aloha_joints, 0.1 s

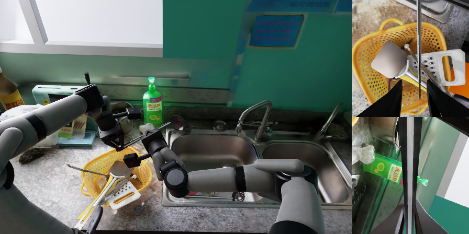R joints -70 25 -84 -117 -36 60 -15, 501 102 397, 90 38 -23, 9 35 93, 11. L joints 24 144 61 -109 79 44 -70, 459 197 379, -5 -29 -95, -92 -36 16, 29. Camera -88 23 978, 76 -2 -65, 1 -100 3
[0.418, 2.506, 1.063, -1.903, 1.382, 0.775, -1.227, 0.32, -1.230, 0.442, -1.468, -2.043, -0.623, 1.050, -0.261, 0.12]

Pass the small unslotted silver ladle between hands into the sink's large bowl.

[0.367, 2.492, 1.039, -1.887, 1.345, 0.771, -1.292, 0.35, -1.096, 0.637, -1.348, -2.114, -0.475, 0.900, -0.250, 0.00]
